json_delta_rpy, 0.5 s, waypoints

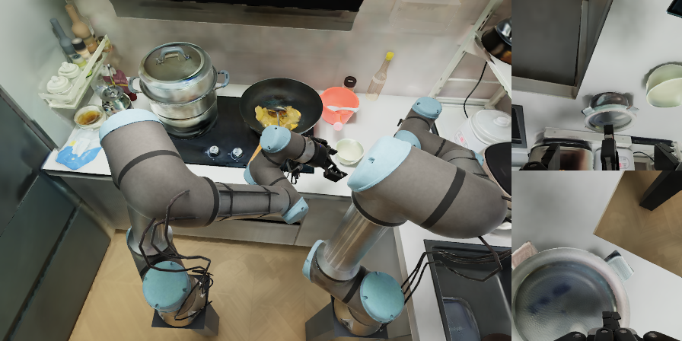R 480 -428 107, -1 1 -100, -39 92 1, 1. L 405 -216 221, 19 -76 -62, 97 24 0, 87. Camera -162 49 1031, 55 1 -84, 4 -100 1

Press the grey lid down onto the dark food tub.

{"right": {"position": {"x": 1.8, "y": -4.6, "z": 5.4}, "rotation": {"roll": -0.1, "pitch": -0.3, "yaw": 0.0}, "grip": 0.00}, "left": {"position": {"x": 0.0, "y": 0.0, "z": 0.1}, "rotation": {"roll": 0.0, "pitch": 0.0, "yaw": 0.1}, "grip": 1.00}}
